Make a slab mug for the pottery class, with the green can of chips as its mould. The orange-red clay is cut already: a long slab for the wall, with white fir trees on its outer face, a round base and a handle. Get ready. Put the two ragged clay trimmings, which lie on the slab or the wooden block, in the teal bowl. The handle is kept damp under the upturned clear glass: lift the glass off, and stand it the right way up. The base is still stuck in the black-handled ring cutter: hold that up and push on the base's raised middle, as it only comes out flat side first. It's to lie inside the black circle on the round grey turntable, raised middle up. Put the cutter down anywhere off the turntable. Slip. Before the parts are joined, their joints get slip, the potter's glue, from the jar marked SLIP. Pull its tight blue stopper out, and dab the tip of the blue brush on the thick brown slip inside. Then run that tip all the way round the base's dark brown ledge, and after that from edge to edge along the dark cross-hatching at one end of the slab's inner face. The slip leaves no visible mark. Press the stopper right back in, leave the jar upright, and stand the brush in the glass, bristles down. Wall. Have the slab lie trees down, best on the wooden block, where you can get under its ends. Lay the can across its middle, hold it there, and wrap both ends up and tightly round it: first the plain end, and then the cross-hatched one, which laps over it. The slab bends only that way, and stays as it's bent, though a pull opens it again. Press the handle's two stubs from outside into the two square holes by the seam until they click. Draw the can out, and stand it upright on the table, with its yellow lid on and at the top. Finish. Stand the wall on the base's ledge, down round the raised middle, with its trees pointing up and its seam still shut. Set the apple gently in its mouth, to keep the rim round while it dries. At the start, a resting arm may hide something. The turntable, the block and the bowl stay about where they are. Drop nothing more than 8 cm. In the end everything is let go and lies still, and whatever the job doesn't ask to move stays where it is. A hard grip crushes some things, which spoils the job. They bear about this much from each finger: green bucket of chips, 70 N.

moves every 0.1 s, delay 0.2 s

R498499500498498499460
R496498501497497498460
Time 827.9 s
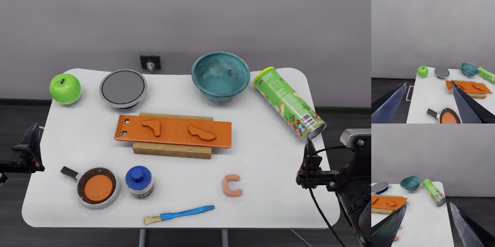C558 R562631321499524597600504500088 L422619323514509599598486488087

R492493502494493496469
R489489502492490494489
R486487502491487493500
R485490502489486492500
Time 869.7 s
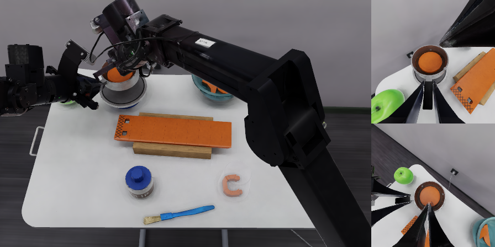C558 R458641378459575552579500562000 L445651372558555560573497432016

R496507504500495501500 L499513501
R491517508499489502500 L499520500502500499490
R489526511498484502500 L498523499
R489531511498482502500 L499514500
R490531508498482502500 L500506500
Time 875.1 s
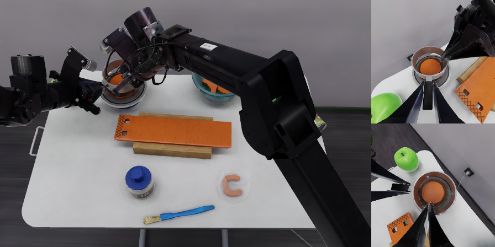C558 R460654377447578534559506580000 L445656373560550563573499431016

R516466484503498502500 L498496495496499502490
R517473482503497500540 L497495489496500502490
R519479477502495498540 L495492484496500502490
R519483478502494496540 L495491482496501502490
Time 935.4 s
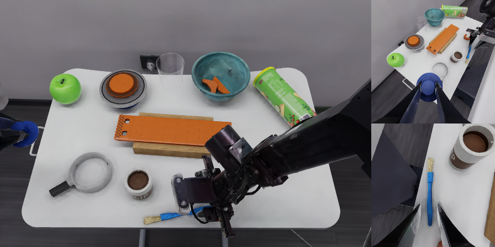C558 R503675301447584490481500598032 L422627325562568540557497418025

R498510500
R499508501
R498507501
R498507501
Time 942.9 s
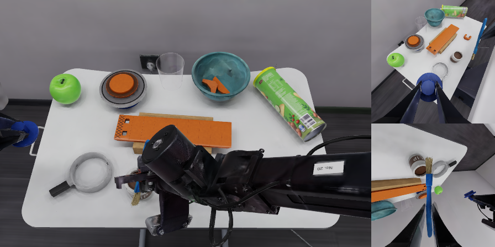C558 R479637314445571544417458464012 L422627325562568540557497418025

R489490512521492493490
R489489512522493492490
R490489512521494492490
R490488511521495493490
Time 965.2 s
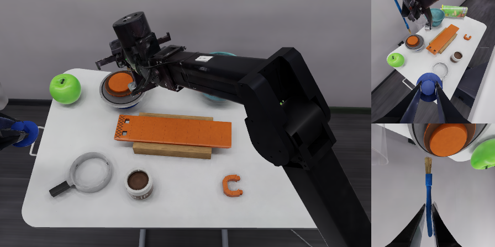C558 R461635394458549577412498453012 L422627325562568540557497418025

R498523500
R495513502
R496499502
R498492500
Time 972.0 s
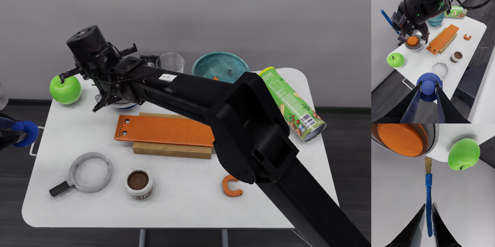C558 R443637386459550576412499453011 L422627325562568540557497418025

hold
R500502498
R500504496
R499509497
R499514499
R500510498
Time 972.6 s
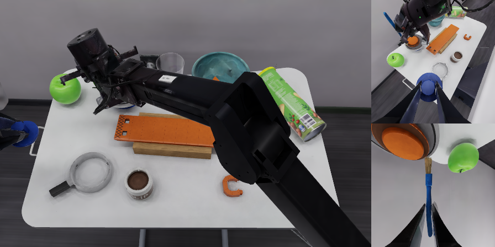C558 R444639385459551576412499453011 L422627325562568540557497418025

R500507496
R500496496
R500489497
R501490495
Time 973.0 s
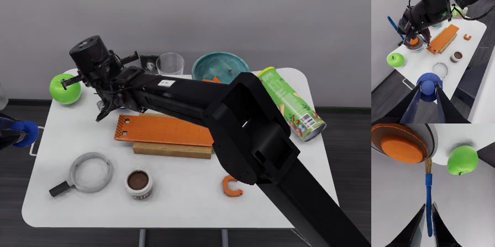C558 R444640384459549577412499453011 L422627325562568540557497418025

R502494493
R501507495
R499516498
R501512498
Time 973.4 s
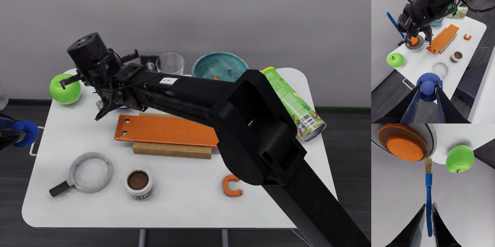C558 R444638381459550576412499453011 L422627325562568540557497418025

R503509495
R502499496
R500489498
R502490496
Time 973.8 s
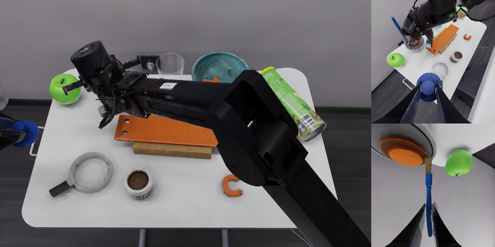C558 R445640380459550576412499453011 L422627325562568540557497418025

R504493494
R503506495
R500516499
R501512499
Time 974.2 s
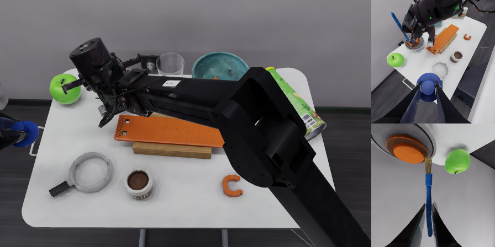C558 R446638378459550576412499453011 L422627325562568540557497418025

R503509497
R503499497
R501489499
R503490498
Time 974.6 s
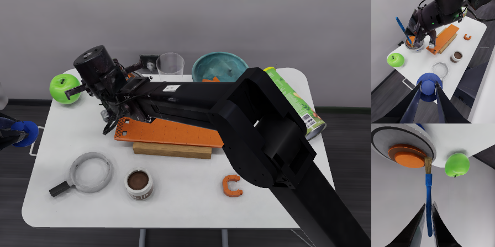C558 R447640377459550576412499453011 L422627325562568540557497418025

R504494497
R503507497
R501517499
R502513499
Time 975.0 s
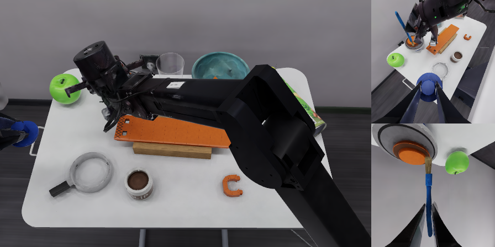C558 R448638376459550576412499453011 L422627325562568540557497418025

R503509498
R502499499
R501489500
R504490500
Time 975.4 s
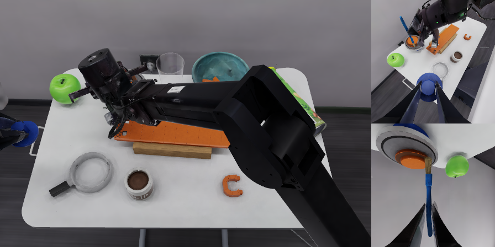C558 R449640375459550576412499453011 L422627325562568540557497418025

R506494499
R505507500
R502518501
R502514501
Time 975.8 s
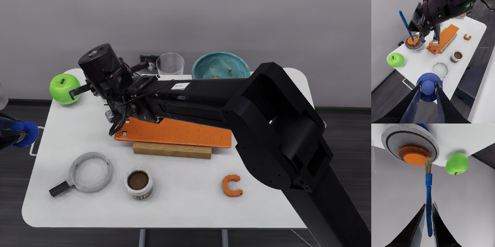C558 R451637375459550576412499453011 L422627325562568540557497418025

R504511500
R503499501
R501489502
R504490501
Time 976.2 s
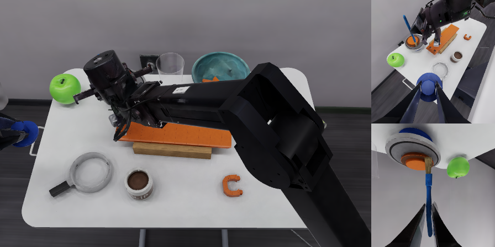C558 R452640374459550577411499454011 L422627325562568540557497418025

R506494501
R505508501
R502518501
R502514502
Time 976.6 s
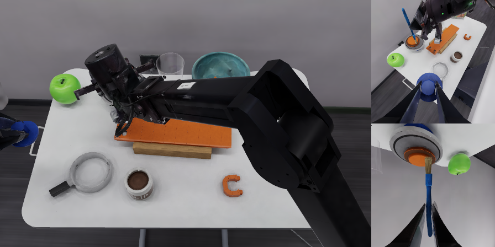C558 R454637375459550577411499454011 L422627325562568540557497418025

R504511502
R504499502
R501489502
R504491502
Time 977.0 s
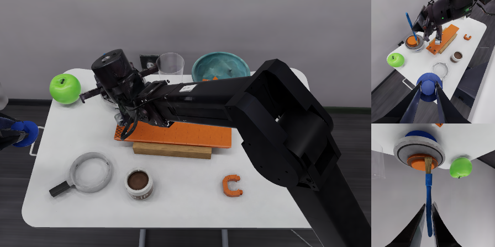C558 R455640375459550577411499454011 L422627325562568540557497418025

R508495504
R507508504
R503517502
R498514500
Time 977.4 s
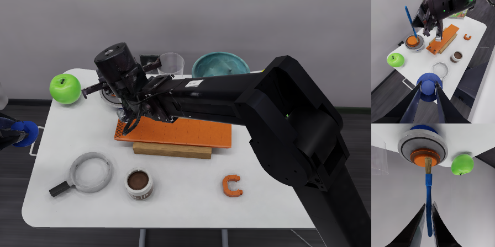C558 R458637376460550577411499454011 L422627325562568540557497418025

R501511502
R506507504
R505498504
R503489503
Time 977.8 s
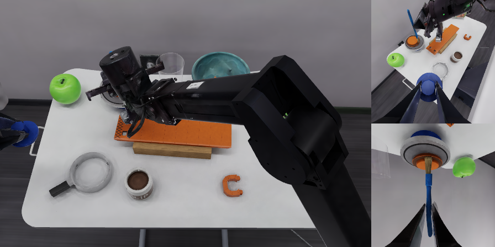C558 R459640376459550577411498454011 L422627325562568540557497418025

R501489501
R502491503
R502498502
R501501502
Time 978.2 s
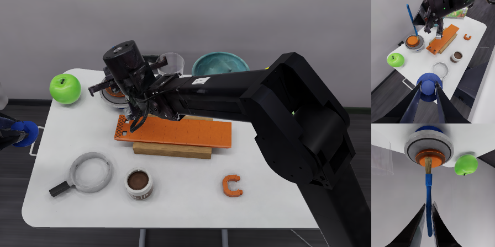C558 R460637377459549577411498454011 L422627325562568540557497418025

hold
R499502500
hold
hold
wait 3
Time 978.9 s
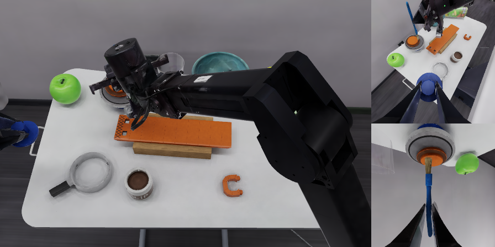C558 R461637378459550577411498454011 L422627325562568540557497418025

hold
hold
hold
hold
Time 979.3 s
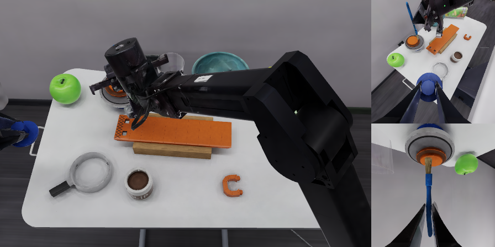C558 R460637378459550576412498453011 L422627325562568540557497418025

R495502497
R491503494
R492505495
R497507497
R501513501
R502518501
R506516503
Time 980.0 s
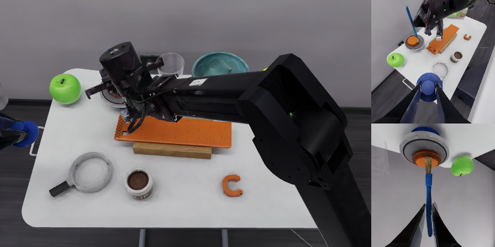C558 R458638376458550576412499452011 L422627325562568540557497418025

R510508505
R509499503
R506492501
R509493503
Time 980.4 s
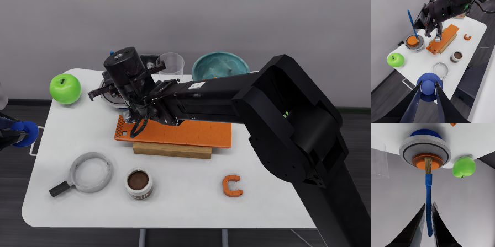C558 R459640377457548576412498452011 L422627325562568540557497418025

R509494504
R507503504
R503513501
R501510501
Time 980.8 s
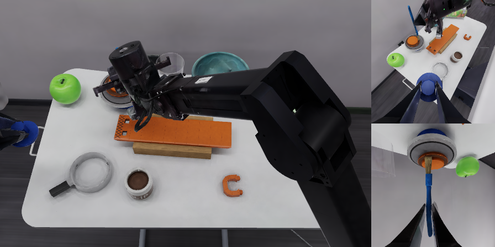C558 R462639378459550576412499453011 L422627325562568540557497418025

R503507503
R504499502
R503491501
R504493502
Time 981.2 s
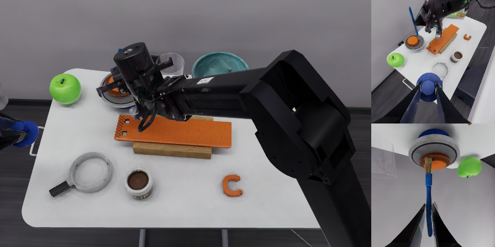C558 R463640379458549577412498453011 L422627325562568540557497418025

R505493505
R504503505
R501512502
R500510502
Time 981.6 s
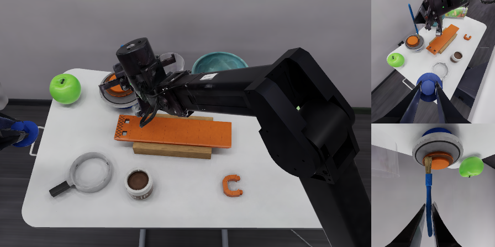C558 R465640380459550576412499453011 L422627325562568540557497418025

R502508503
R502498502
R502491501
R501492503
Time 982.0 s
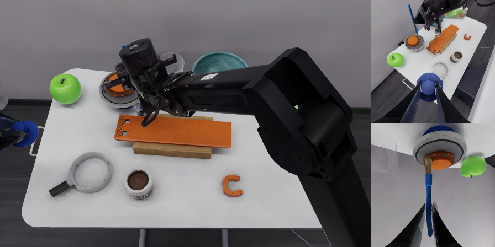C558 R465640382458549577412498453012 L422627325562568540557497418025

R502493506
R502503505
R501513502
R500513502
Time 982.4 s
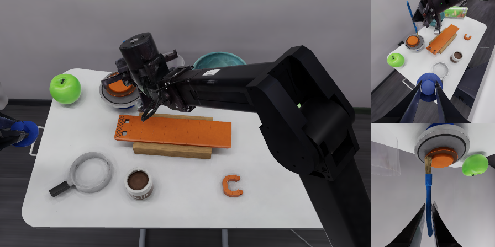C558 R466639383459550576412498453012 L422627325562568540557497418025

R500509503
R501498503
R501491501
R500492503
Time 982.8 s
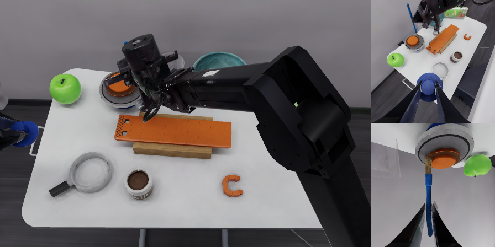C558 R466640384458549577412498453012 L422627325562568540557497418025

R500493506
R500503505
R501515502
R499515502
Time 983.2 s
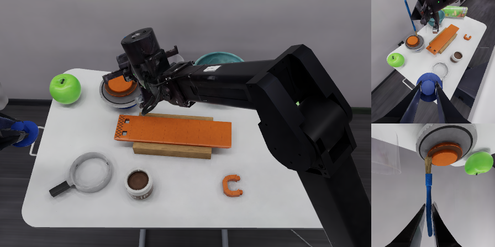C558 R466638386459549576412498453012 L422627325562568540557497418025

R499508505
R499498504
R500491501
R498492503
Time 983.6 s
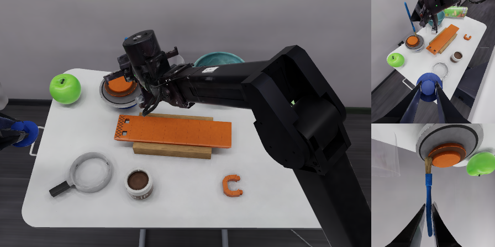C558 R466640387458549577412498453012 L422627325562568540557497418025

R497493507
R497503506
R500518502
R499518502
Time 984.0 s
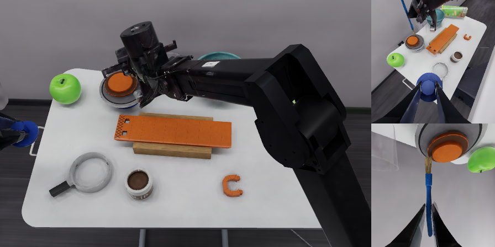C558 R465637389458549577412498453012 L422627325562568540557497418025

R497508505
R498498504
R499491501
R498492503
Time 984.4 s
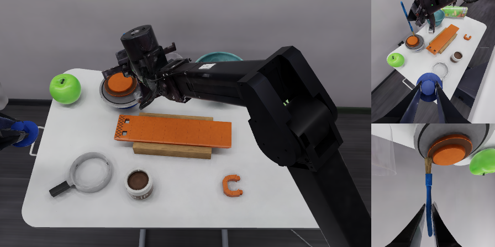C558 R464640391458549577412498453012 L422627325562568540557497418025

R495493506
R496503505
R499517501
R501519499
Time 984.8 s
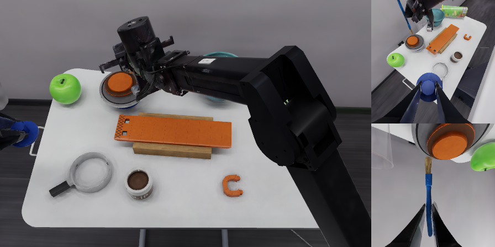C558 R463637392458549577412498453012 L422627325562568540557497418025

R498509502
R496505504
R497498502
R500491500
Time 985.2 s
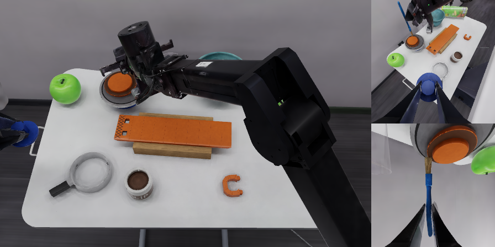C558 R462640393458549577412498453012 L422627325562568540557497418025

R499490500
R498490501
R498491501
R499495500
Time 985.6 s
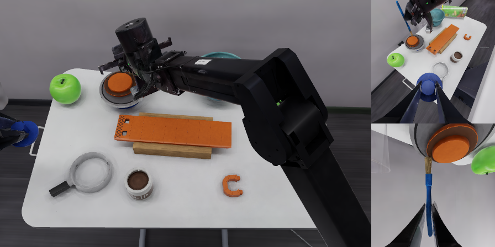C558 R462640394459550576412499453012 L422627325562568540557497418025

R499497500
R499496500
R499496500
R499497500
R499497500
R499497500
R499497500
R499497500
R499497499
R499498499
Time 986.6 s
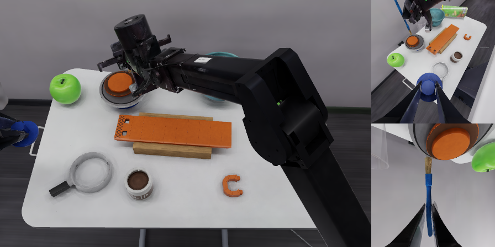C558 R462638394459550576412499453012 L422627325562568540557497418025

R499498499
R500498500
R500498500
R499498499
R499498499
R500498500
R499498499
R499498499
R499498499
R499498500
R500498500
R500498500
R500498500
R497499501
R494501502
R495509502
R498522500
R498519501
R496510502
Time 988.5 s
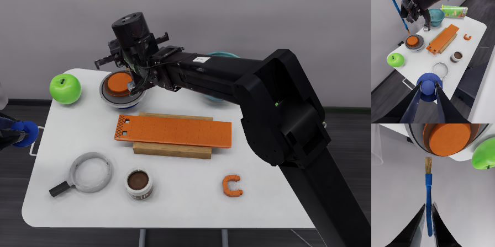C558 R460638395458549576412498453012 L422627325562568540557497418025

R497498501
R498491500
R496492501
R494495502
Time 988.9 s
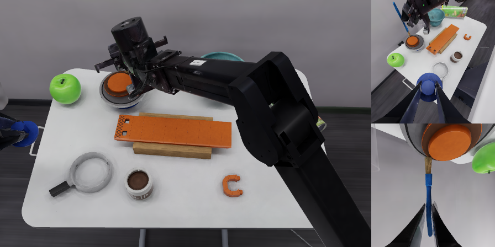C558 R459640395458550576412498453012 L422627325562568540557497418025

R496507501
R499522499
R499521500
R496511501
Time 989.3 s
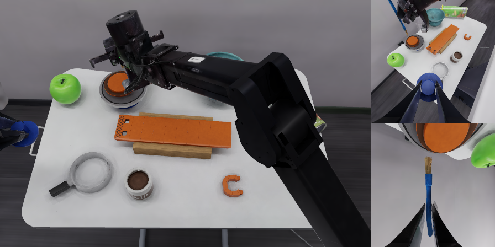C558 R457638396458549576412498452012 L422627325562568540557497418025

R497498501
R499491499
R497493500
R494495500
